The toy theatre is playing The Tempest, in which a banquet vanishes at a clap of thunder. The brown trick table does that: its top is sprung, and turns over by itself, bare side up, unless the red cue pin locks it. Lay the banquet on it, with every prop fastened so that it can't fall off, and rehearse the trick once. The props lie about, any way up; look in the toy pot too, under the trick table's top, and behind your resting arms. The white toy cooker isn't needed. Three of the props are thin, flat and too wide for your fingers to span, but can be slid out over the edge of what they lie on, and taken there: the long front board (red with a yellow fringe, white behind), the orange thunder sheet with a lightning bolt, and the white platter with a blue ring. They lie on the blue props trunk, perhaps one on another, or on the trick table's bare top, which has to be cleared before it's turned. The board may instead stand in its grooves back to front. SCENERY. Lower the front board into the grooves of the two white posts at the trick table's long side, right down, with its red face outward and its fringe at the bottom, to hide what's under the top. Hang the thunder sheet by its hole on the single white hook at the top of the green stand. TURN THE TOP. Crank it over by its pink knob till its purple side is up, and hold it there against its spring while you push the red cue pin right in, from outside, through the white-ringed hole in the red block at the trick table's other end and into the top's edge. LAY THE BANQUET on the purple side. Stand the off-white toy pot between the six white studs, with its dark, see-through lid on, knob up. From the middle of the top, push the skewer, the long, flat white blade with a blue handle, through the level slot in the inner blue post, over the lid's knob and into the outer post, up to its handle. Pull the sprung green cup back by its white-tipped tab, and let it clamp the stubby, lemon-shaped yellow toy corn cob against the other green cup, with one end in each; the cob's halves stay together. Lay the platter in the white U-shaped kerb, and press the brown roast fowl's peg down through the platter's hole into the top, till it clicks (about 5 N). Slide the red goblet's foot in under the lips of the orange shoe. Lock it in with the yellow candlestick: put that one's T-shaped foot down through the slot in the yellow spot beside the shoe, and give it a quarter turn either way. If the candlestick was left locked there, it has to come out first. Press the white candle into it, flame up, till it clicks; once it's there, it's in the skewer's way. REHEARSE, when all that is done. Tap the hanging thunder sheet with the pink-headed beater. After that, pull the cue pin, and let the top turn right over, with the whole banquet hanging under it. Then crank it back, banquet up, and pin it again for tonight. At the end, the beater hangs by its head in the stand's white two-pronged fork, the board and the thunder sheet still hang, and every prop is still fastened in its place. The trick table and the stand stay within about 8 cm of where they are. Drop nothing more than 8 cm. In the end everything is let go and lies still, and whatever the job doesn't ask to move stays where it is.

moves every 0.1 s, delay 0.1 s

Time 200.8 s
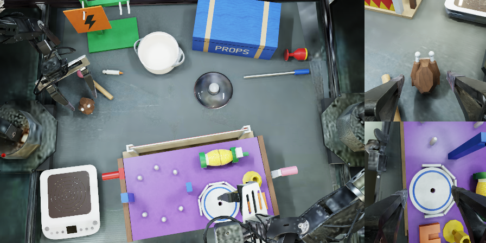C578 R522693237444583508485480597063 L432728309542554427413501450063

L504504494
L504505493
L503503495
L501502496
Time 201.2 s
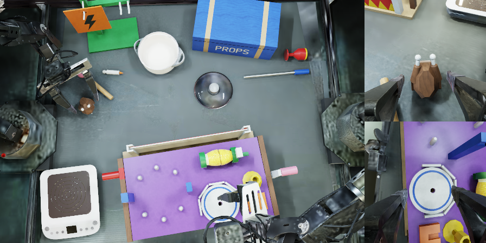C578 R522693237444583508485480597063 L433729307542554427413501450063

L501501498
hold
hold
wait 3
L500500500499500500460
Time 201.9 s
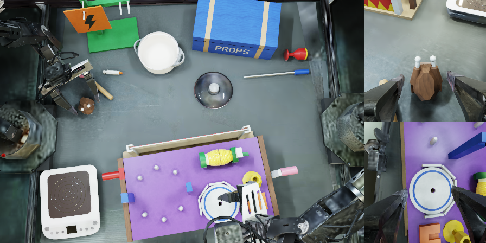C578 R522693237444583508485480597063 L433729307542554427413501451063

L500500500499500500460
L500500500499500500460
L500499501500500499460
L500499501500500499460
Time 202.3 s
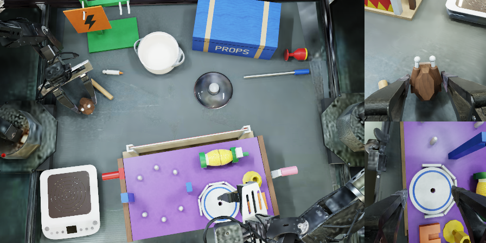C578 R522693237444583508485480597063 L433730306542553426413501451045

L500499500500500500460
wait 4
R505493513498500501500 L501490501
R510487525497501502500 L500481501
R514482536496502503500 L501474500
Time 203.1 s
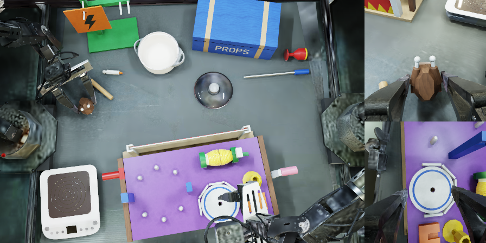C578 R523692238444582507484481597063 L433728306542553426413500451045

R515481540495503504500 L511474496
R518483540496503503500 L522476492502500500490
R519483539496502503500 L528477489503501500490
R521486536496502503500 L532478489504501500490
